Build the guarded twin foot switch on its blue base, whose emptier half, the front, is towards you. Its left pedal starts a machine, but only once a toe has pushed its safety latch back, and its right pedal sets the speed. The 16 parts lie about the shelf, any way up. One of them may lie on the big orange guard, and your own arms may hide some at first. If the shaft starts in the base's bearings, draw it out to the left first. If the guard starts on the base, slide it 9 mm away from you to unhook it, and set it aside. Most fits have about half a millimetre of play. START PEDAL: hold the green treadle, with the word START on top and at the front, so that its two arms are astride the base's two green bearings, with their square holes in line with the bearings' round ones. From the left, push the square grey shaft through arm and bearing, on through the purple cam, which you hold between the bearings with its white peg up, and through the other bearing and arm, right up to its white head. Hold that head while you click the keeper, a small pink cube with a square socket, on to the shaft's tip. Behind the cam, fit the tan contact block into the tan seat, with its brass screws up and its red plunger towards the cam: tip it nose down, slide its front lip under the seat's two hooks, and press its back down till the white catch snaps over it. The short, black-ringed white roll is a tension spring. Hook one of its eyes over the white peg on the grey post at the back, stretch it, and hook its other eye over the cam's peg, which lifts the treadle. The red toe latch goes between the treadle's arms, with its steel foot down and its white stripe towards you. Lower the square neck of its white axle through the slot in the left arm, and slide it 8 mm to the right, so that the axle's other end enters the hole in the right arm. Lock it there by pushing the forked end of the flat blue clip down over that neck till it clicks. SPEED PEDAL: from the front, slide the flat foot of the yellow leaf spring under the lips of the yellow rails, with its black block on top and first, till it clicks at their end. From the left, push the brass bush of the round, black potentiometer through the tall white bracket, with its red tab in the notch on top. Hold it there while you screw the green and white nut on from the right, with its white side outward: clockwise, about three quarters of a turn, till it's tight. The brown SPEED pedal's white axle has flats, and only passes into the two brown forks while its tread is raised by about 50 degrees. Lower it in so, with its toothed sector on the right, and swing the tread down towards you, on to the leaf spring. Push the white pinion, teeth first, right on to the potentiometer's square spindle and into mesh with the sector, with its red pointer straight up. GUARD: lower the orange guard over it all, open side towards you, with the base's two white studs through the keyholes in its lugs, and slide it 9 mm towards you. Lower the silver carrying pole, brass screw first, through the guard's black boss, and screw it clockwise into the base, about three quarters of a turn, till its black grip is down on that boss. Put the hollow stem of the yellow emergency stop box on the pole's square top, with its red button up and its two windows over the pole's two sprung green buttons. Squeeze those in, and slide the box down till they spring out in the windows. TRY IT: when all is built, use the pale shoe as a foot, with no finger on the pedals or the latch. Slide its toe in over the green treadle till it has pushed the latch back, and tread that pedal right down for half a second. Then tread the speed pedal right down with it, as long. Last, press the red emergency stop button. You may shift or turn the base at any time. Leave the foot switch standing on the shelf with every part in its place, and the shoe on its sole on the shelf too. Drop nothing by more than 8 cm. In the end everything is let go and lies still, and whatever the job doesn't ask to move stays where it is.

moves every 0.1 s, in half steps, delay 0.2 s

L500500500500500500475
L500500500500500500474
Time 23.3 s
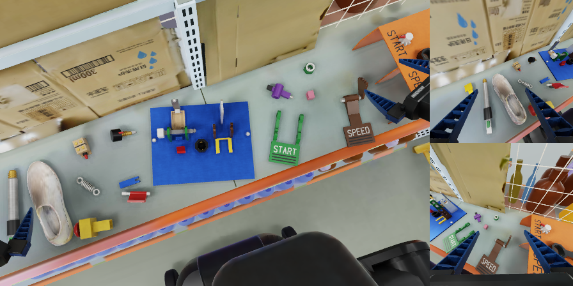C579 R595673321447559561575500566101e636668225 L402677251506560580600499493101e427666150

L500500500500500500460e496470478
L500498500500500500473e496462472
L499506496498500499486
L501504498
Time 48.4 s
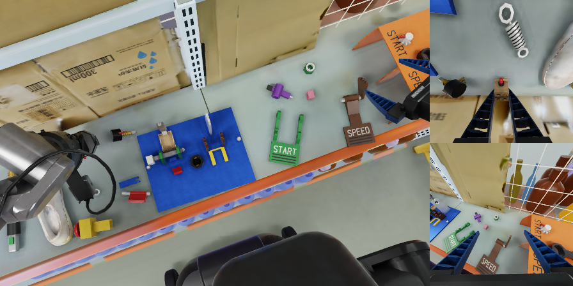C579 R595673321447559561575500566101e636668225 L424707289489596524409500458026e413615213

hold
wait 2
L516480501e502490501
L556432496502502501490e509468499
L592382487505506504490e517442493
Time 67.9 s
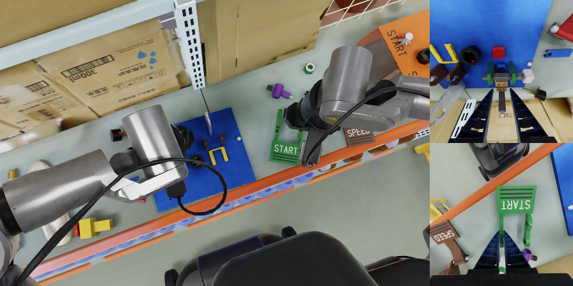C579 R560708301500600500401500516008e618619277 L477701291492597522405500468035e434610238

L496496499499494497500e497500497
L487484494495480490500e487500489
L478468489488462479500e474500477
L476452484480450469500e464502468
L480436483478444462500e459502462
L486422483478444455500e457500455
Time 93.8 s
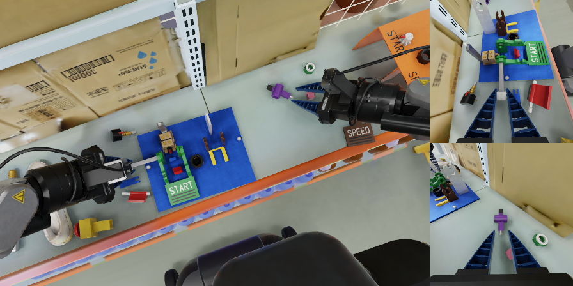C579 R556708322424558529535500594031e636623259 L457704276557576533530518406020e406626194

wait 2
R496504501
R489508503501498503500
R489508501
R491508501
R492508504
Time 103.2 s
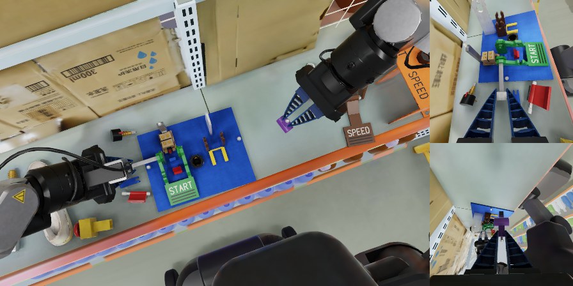C579 R544681298447576462560502420013e618611275 L458704276557575532530517406019e406626194

R498562527492506504490e473538525
R502540515e483526514
R503520505e494512506
R501506498
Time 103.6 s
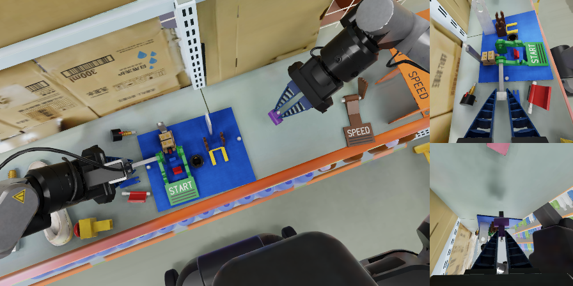C579 R542694305442571460557501418013e611619282 L458704276557575532530517406019e406626194

hold
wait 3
R502504501499500502490
R500506500499500504490
R500512500
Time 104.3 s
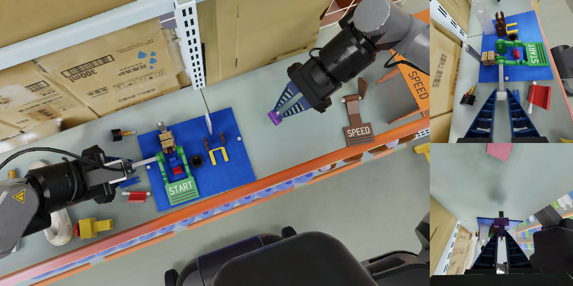C579 R542696305442570460557500418014e610620282 L458704276557575532530517406019e406626194

R500516500
R500518500e504524499
R500516500e506524500
R499508497497500501514
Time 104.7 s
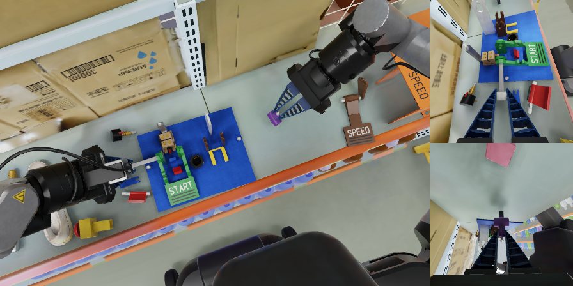C579 R542698306441570460557500418014e610622283 L458704276557575532530517406019e406626194

R501504498498500499511
R500500500500500500509
hold
hold
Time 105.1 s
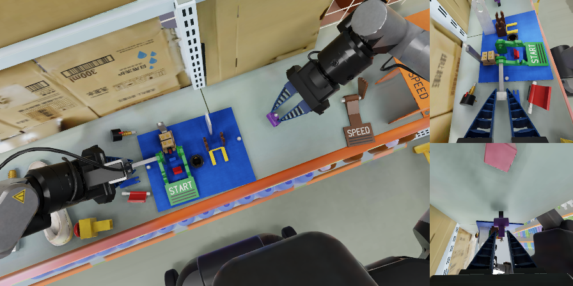C579 R542699305441569459557500418024e611625283 L458704276557575532530517406019e406626194

hold
R507492504
R514484509
R519480514
R516476516
R509484511
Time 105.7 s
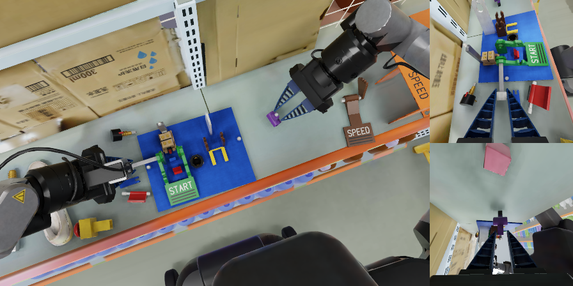C579 R545697306441569459557500418024e611624282 L458704276557575532530517406019e406626194

R502492507
R499496502
hold
hold
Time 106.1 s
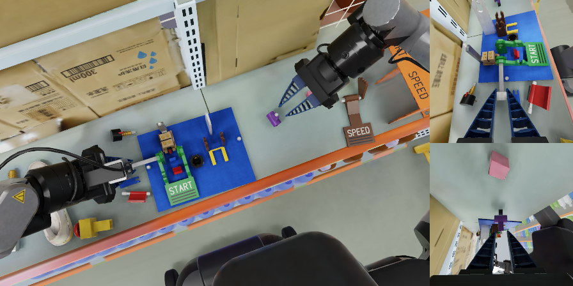C579 R546696308441570459557500418024e612623282 L458704276557575532530517406019e406626194

R499490496498500499500e503496497
R502470480492502498500e514488490
R508448461489502495500e527478479
R515432446486502491500e539470470
R520424437485502489500e540466464
R525428434488502486500e542468461
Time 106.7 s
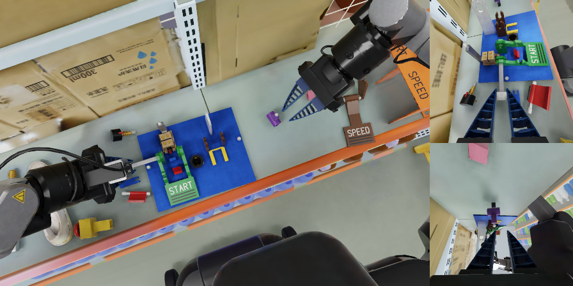C579 R548687300443568455554490417024e616620278 L458704276557575532530517406019e406626194

R525438439493500483500e538472459
R524452451496500486500e530478465
R516470469499500491500e520486477
R508490488e509494490
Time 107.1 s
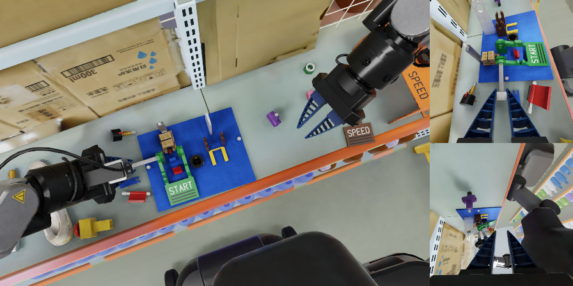C579 R553674288450571450551478417024e623615272 L458704276557575532530517406019e406626194

hold
hold
hold
hold
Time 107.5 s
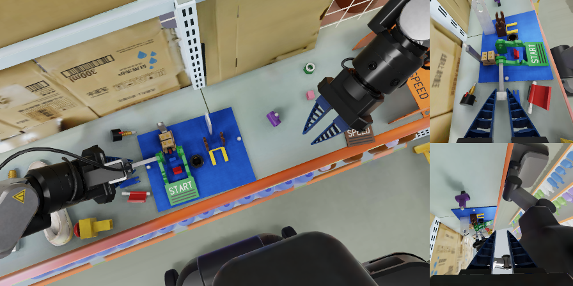C579 R554673286451572450551477417024e625614270 L458704276557575532530517406019e406626194

Re500500500
R501504498499500496500e500500500
R502508494498502493500e499502502
R500510492497502489500e497504503
R501516490497504484500e496506505
R502520486495504484500e496506507
R502524486494506479500e493508508
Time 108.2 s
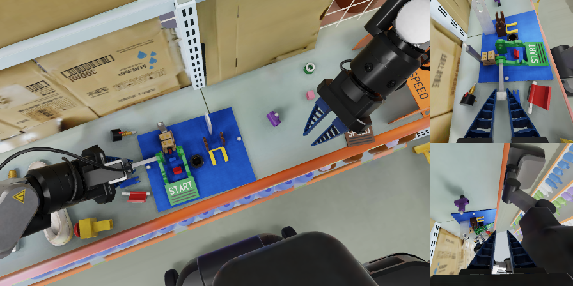C579 R554675286455574450547473416024e624614271 L458704276557575532530517406019e406626194

R504526487495508475500e493510510
R504526487497506476500e493510510
R504528487498508474500e493512510
R504530489498512472500e493514510
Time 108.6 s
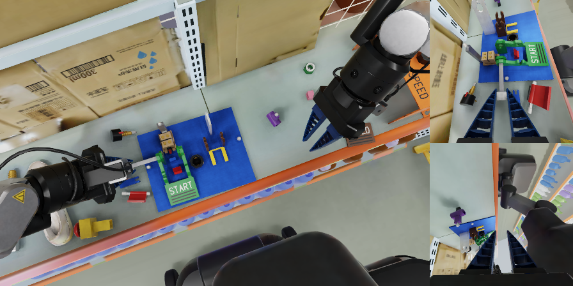C579 R555680283466580451536462415024e623616272 L458704276557575532530517406019e406626194

R505530491501514471500e493514510
R504530493503514471500e493516510
R501530496506516473500e493518510
R500530500508518475500e493518510
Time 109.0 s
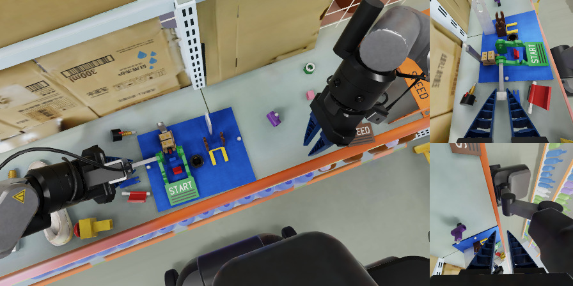C579 R556685283478586454520458412024e622618274 L458704276557575532530517406019e406626194

R499528504510520476500e493518508
R498526508512522476500e493520510
R495524511515524479500e493522508
R492522512516526482500e496522507
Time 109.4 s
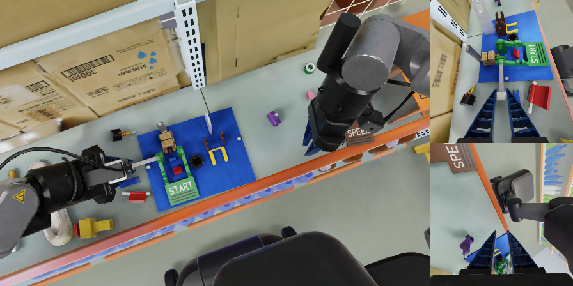C579 R557692284490593465495464407024e620621276 L458704276557575532530517406019e406626194

R489518515517528486500e496522507
R486514517518528489500e496524507
R485512521518530491500e494524505
R483510522518530495500e494524505
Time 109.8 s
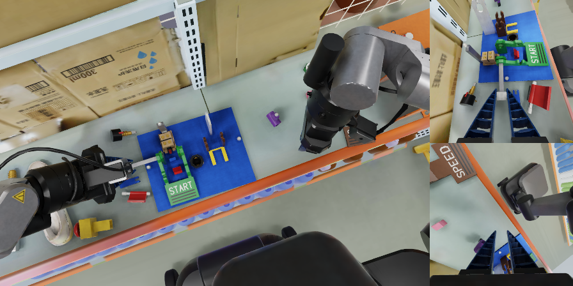C579 R555695289495598480470479407024e619626277 L458704276557575532530517406019e406626194

R481506521520530498500e497522503
R481502521519532500500e497522503
R480500523518530503500e497522501
R481498521515530505500e497522501
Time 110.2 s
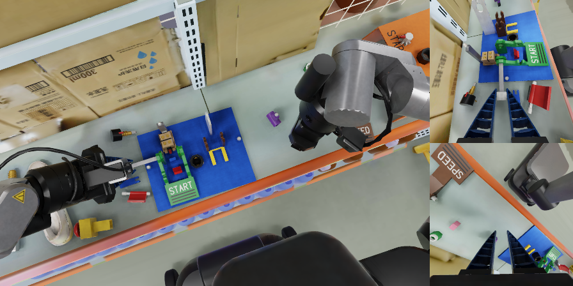C579 R552696294494600494451492413024e618629278 L458704276557575532530517406019e406626194

R479496519515530507500e497520501
R479494519514526509500e498520499
R482492517512524508500e500518500
R486492517510524507500e498516499
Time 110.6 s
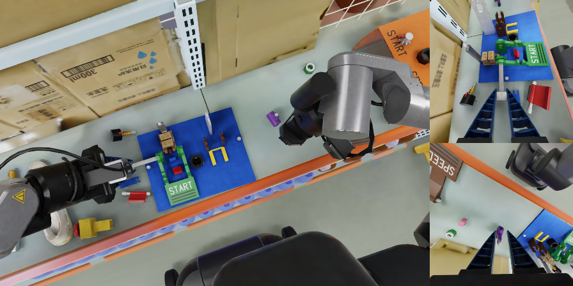C579 R548695299491599508433500426024e618633278 L458704276557575532530517406019e406626194

R487492515510520509500e501514498
R488494511508516509500e501514498
R491496508505514506500e500512500
R494496505503510505500e498508499
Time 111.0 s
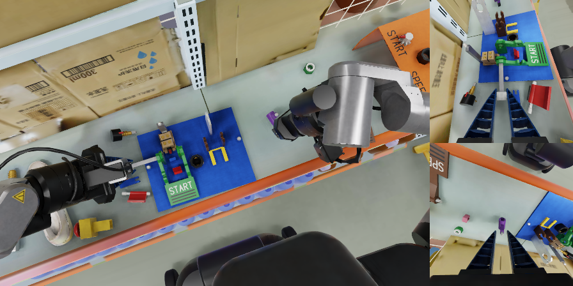C579 R545693303487597518421501438024e618636278 L458704276557575532530517406019e406626194

R495498503503506503500e501504498
Re500502500
hold
hold
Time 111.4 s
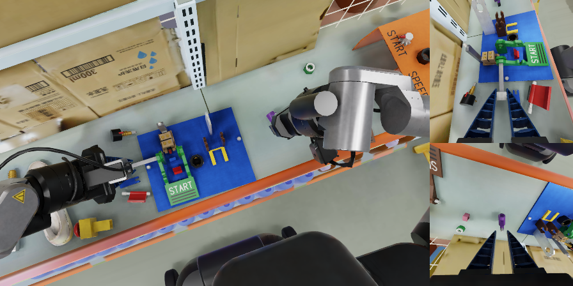C579 R544692304486596522417501444024e618637278 L458704276557575532530517406020e406626194

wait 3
R499506502497500501500
R496514505
R498522506
R499524504
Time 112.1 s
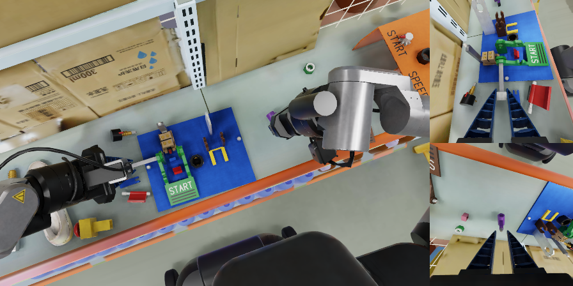C579 R543693305485596522418500443024e618637278 L458704276557575532530517406020e406626194

R499522502
R499520502e500498500
R500514500e502494501
R503510503
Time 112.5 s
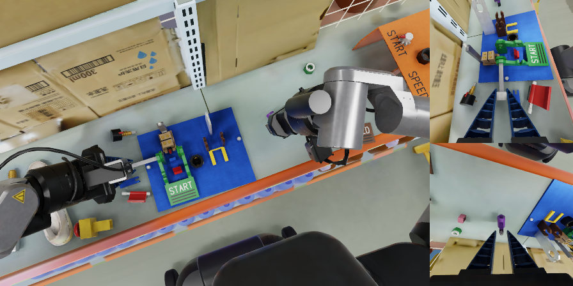C579 R542697305484597521418499443024e617639278 L458704276557575532530517406020e406626194

R501512504
R501514504
R500514500
R500512500
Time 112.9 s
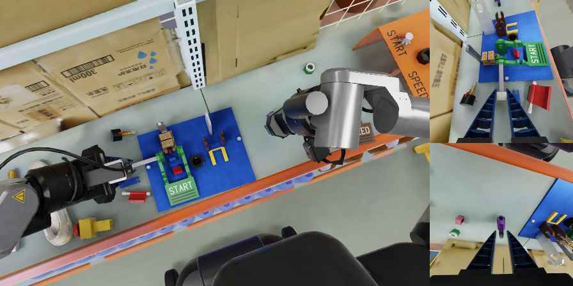C579 R542699306485596521418499443024e617639278 L458704276557575532530518406020e406626194

R502512501
R502514501
R502510501
R503506499498500499476
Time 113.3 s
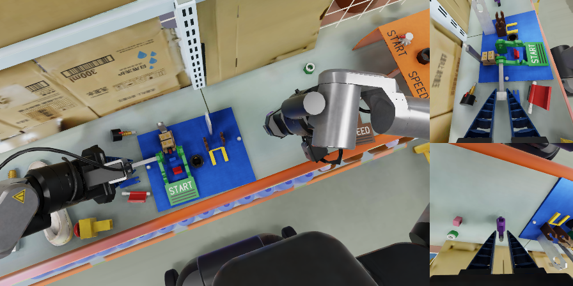C579 R542701306485596521418499443024e617640278 L458704276557575532530518406020e406626194

R502504501498500499476
R503504499498500499489
R503504499498500499491
R503504499498500499491
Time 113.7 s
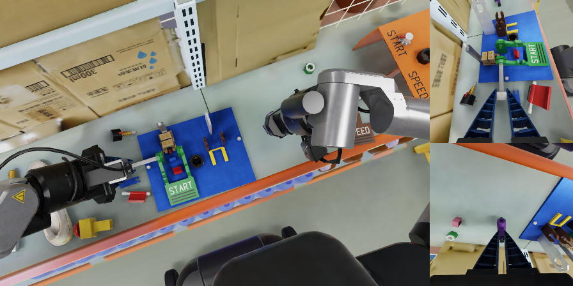C579 R542701307485597521418499443010e617640278 L458704276557575532530518406020e406626194

R503502499498500499491
R503490499
R503480499
R501480503
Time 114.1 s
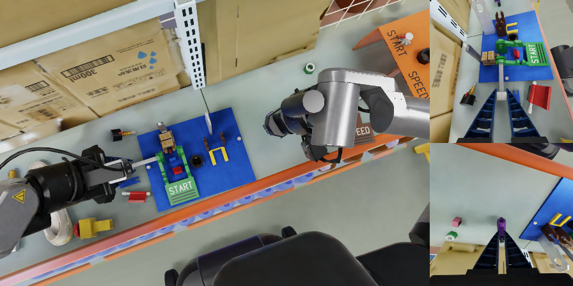C579 R542701306485597520418499443010e617640278 L458704276557575532530518406020e406626194

R501490503
hold
hold
hold
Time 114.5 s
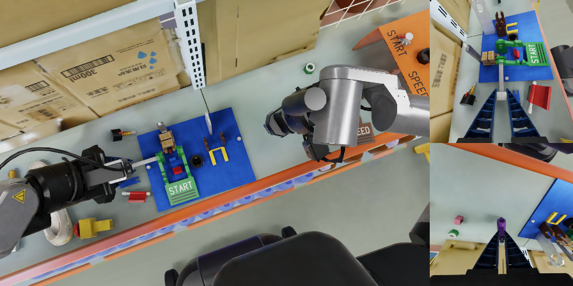C579 R542699306485597520418499443010e615639280 L458704276557575532530518406020e406626194

R491492501500496500491e494498505
R465474499497486501491e473494519
R432450496495470503491e447488534
R405424489496456505491e426476544
R392406477496448505491e410460545
R394398463497446503491e402448538
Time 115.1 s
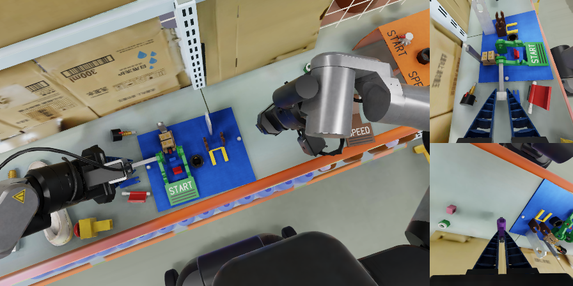C579 R530690304480597513431496428010e607636284 L458704276557575532530518406020e406626194

R407402456500448500491e408444528
R429418459500456500491e423448518
R456446472500472500491e451466508
R482478490502490501491e479484502
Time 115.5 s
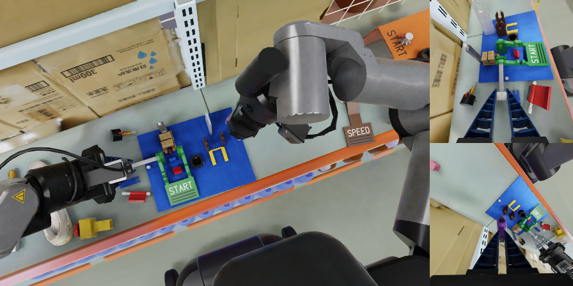C579 R512671296477597503461493408010e592628290 L458704276557575532530518406020e406626194

R495496496
hold
hold
hold
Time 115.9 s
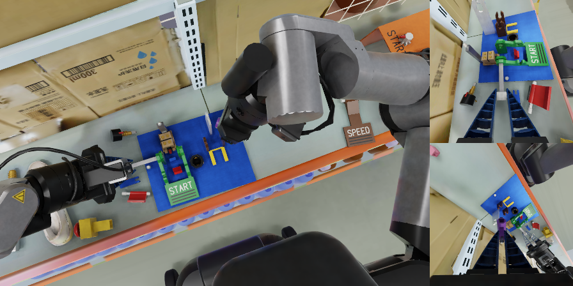C579 R510668294477597502466494406010e587625291 L458704276557575532530518406020e406626194

hold
R492504500500496500491e491502501
R470514495499484497491e469504505
R442526486499470497491e441508507
R419538477501458496491e419510504
R409548469502450494491e404512499
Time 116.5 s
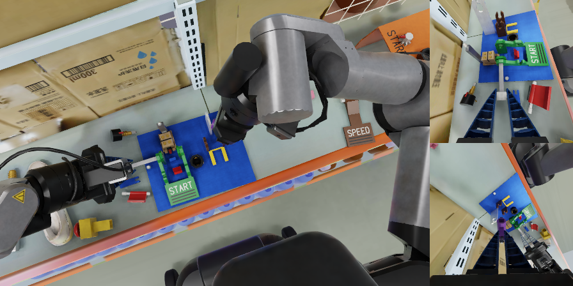C579 R504671293477597500477494403010e581626291 L458704276557575532530518406020e406626194

R407554462504448493491e398512491
R413556462506450494491e402510484
R427552465507454492491e412508481
R448542473507464492491e431504480
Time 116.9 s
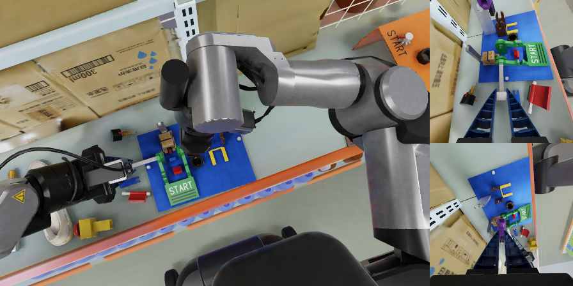C579 R486681287482598495514498401010e564628290 L458704276557575532530518406020e406626194

R468526482504478495491e456502486
R487512494503492499491e483502495
R496504499
hold
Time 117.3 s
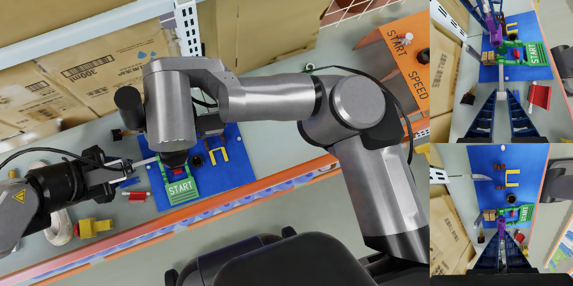C579 R479687283487599496530500405010e553628287 L458704276557575532530518406020e406626194

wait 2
R500504500
R500508500
R501512498
R501512498
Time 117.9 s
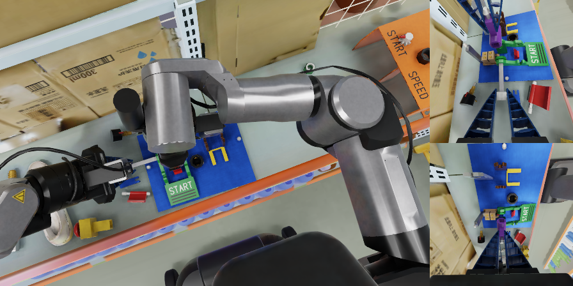C579 R479688283486599496531501405010e553629287 L458704276557575532530518406020e406626194

R501512498e502488501
R501512498e504484501
R503508505
R501508503
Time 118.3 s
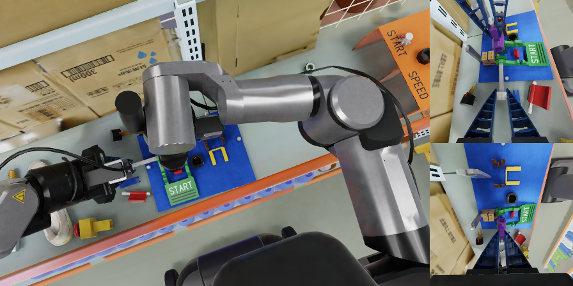C579 R479690282486599496531500405010e553629287 L458704276557575532530518406020e406626194

R500508500
R502508501
R502506501
hold
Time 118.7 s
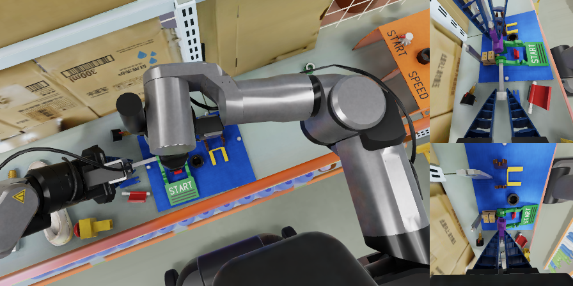C579 R479691283486599496531501405010e554628287 L458704276557575532530518406020e406626194

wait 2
R500502500501502498491
R497500501
R498502499
R498504499
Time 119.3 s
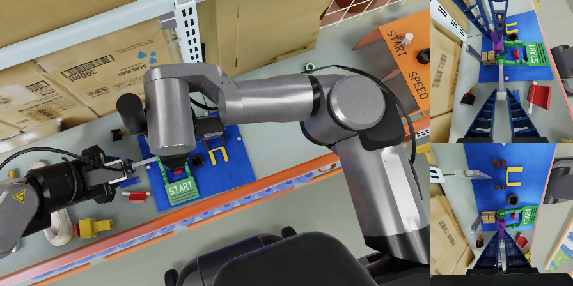C579 R479692283487599496530501405010e553628287 L458704276557575532530518406020e406626194

R498508499
R499508497
R497506497e494490498
R495504496e491490495
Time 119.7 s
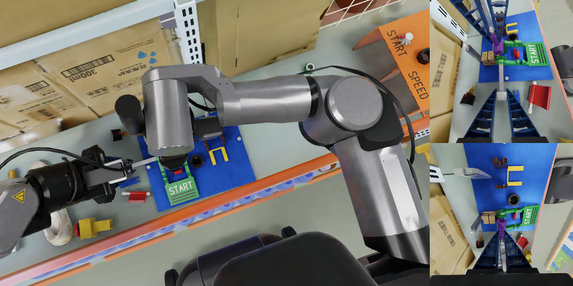C579 R478693283487599497530501405010e553628287 L458704276557575532530518406020e406626194

R497504501
R499506502498500506491
R500504500
R502504501498500508491
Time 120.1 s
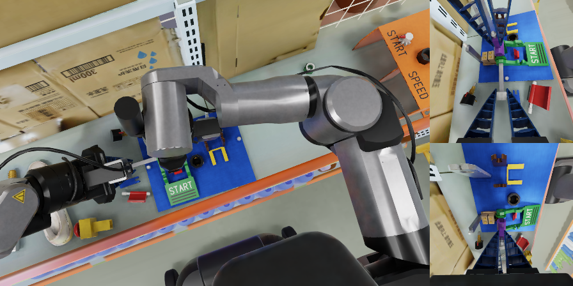C579 R478694283486599496530501405010e554628287 L458704276557575532530518406020e406626194

R504506501497500510491
R504508501496500511491
R504504499498500508491
hold
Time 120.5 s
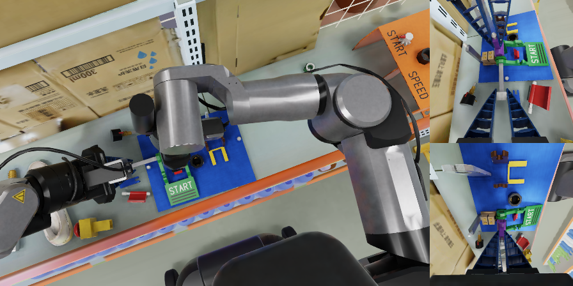C579 R478695283480598495530501405010e557630289 L458704276557575532530518406020e406626194

hold
hold
hold
R502504501
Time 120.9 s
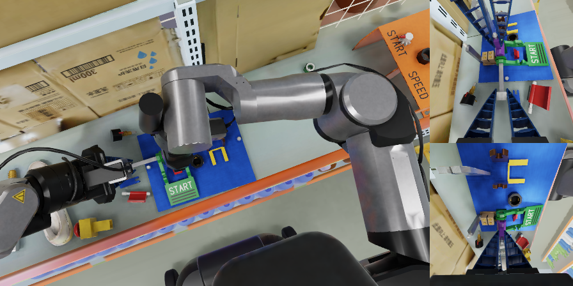C579 R478696283478597494530501405010e560631289 L458704276557575532530518406020e406626194

R501508503501500503491
R502510501
R503512499501500503491
R502512501503500503491
R502512501
R503508499511500505491
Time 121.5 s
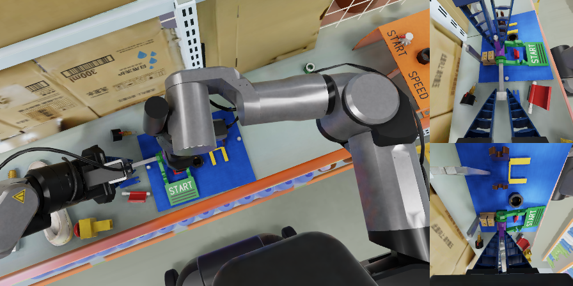C579 R478698283476597496530503405010e562632290 L458704276557575532530518406020e406626194

R503504499523500507491
R504502495527498508491
R504502495527496508491
R503500497516498503491
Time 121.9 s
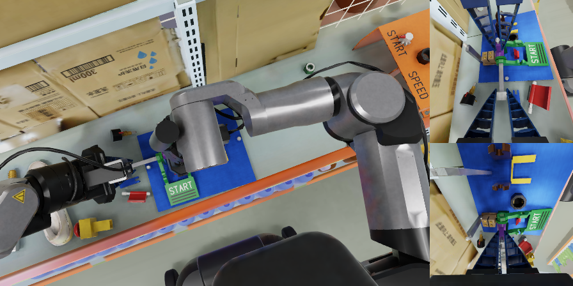C579 R479699283471595508529517406010e564632290 L458704276557575532530518406020e406626194

hold
hold
hold
hold
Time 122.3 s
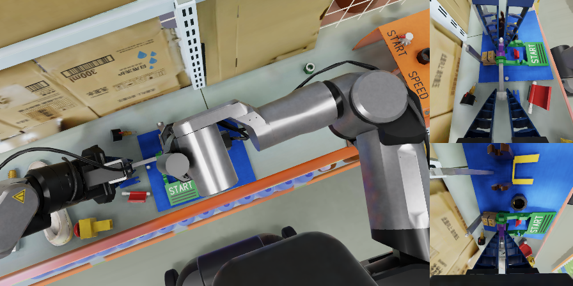C579 R479699282469594514529524407010e564631290 L458704276557575532530518406020e406626194

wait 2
R500502500496500499491 L500498500504500501490
R500502500494498500491 L500496500506500502490
L504498501
L508498502
L510498503
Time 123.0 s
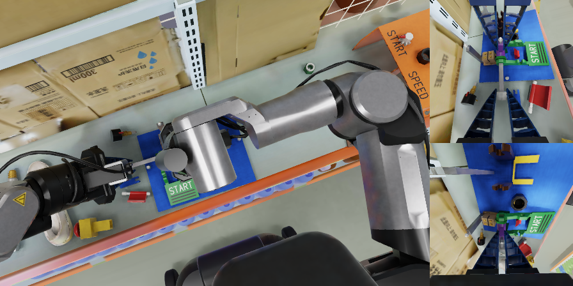C579 R479699282469594512530522407010e564631290 L458703276556575534530520407020e406626193

L511498504
L513498504
L513498504
L513498506
